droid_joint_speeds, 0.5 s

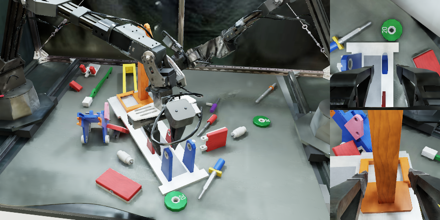R joints -29 34 11 -82 -59 39, 97 85 104, -52 81 -26, 82 57 12, 45. L joints -19 30 -13 -6 63 37, -191 -19 102, -18 -14 -97, -58 82 -1, 34. Camera -745 -87 587, 82 11 -56, 13 -99 0

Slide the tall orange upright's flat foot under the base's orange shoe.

[0.01, 0.01, -0.01, 0.01, 0.01, 0.00, 0.34, 0.00, 0.03, 0.01, 0.00, -0.04, 0.00, 0.49]
